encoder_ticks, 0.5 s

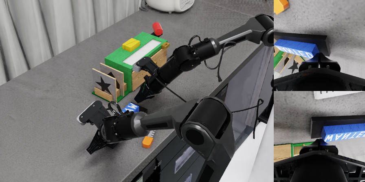R joints 51 111 -84 -20 32 54, 363 64 58, 54 32 -78, -23 95 22, 0. L joints 8 84 -42 -58 32 55, 343 244 48, 56 -38 -74, 16 92 -35, 0. Camera -188 752 806, 49 -60 -63, -78 -63 0
2627,3311,1088,1819,2411,2659,0,2141,3006,1569,1388,2416,2676,0

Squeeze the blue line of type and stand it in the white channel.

2632,3334,1100,1805,2387,2679,0,2125,3026,1582,1352,2384,2707,0
